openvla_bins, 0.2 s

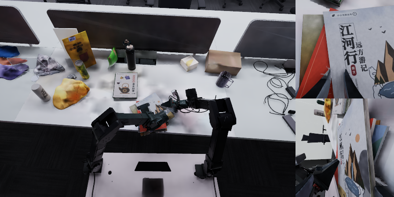R 107 57 1047, -94 16 30, 33 34 88, 88. L -9 116 1039, -18 -14 97, 92 -37 12, 22. Camera 978, 1 -54 -84

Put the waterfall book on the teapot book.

130 123 124 115 110 138 255 128 128 128 128 128 127 63
